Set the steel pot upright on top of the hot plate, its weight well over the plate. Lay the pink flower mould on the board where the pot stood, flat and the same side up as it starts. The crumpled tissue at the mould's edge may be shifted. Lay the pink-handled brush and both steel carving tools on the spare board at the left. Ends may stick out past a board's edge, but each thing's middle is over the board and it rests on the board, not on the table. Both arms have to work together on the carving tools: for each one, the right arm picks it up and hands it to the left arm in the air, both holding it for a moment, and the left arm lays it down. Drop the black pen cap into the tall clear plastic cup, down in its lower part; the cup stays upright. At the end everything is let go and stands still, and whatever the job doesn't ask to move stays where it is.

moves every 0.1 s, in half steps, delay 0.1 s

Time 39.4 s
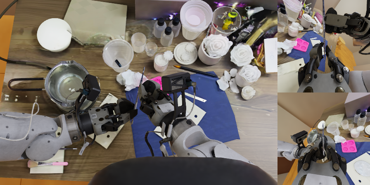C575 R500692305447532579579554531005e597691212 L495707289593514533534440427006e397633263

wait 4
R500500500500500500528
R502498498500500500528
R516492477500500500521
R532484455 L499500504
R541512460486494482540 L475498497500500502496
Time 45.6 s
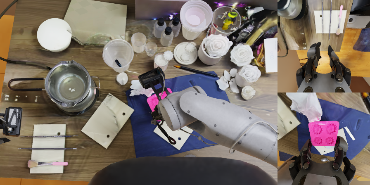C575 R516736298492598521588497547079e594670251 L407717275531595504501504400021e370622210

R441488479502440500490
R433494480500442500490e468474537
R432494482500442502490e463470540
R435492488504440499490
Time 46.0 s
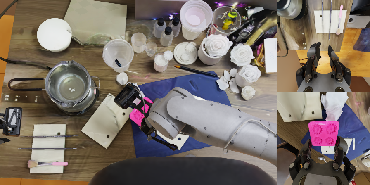C575 R504734291484598515560498580079e590667256 L407717275531595504501504400021e370622210

R434492486504442499490
R432494482502442500490
R430494483500442500490
R428500485500442502490
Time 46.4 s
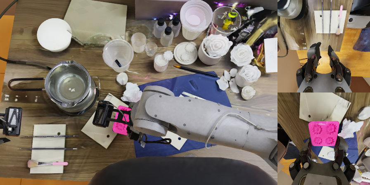C575 R491734286479597507520497598079e580664262 L406717275531595504501504400021e370622210

R426506488502442502490
R439534499502460500490e429494513
R448558514502478500490
R474554513502492498490
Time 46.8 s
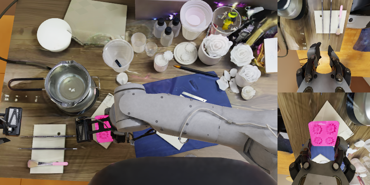C575 R477739284476597500486497599079e567662265 L406717275531595504501504400021e370622210

R491538504
R496518501
R500506502
hold
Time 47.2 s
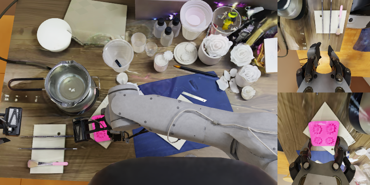C575 R475745285477597499485497599079e562664264 L406717275531595504501504400021e370622210

hold
hold
R502500502500500500518
R502498502500500500518
R506474497500500500515
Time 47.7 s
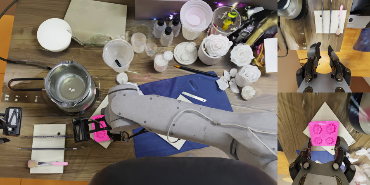C575 R475746285477597499484497599093e563664264 L406717275531595504501504400021e370622210

R507448497
R534424485
R560412474
R579414467
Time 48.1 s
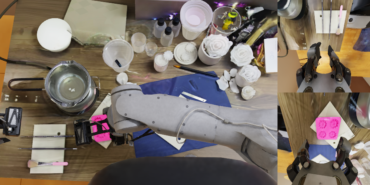C575 R480736281477597499484498599096e569661265 L406717275531595504501504400021e370622210

R581418466
R564436474
R548452483
R525474493e527464503
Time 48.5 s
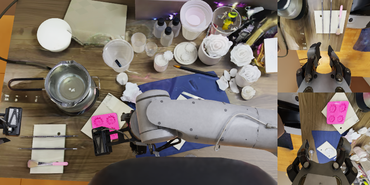C575 R493722275477597499484498599096e584655264 L406717275531595504501504400021e370622210

R508488500e509472506
R505494505
R502496502
hold
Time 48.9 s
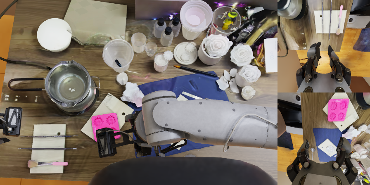C575 R495720274477597499484497599096e587652265 L406717275531595504501504400021e370622210

hold
hold
hold
hold
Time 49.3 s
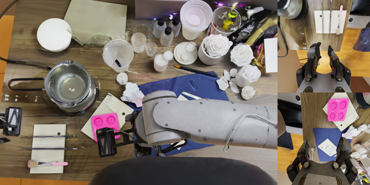C575 R495719274477597499484497599096e587651265 L406717275531595504501504400021e370622210

hold
hold
hold
hold
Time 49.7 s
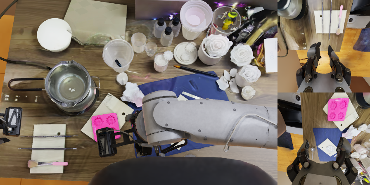C575 R495719274477597499484497599096e587651265 L406717275531595504501504400021e370622210

hold
hold
hold
hold
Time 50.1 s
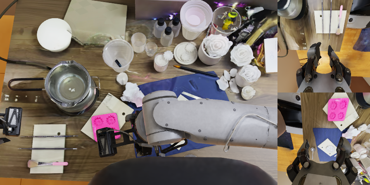C575 R495719274477597499484497599096e587651265 L406717275531595504501504400021e370622210

done
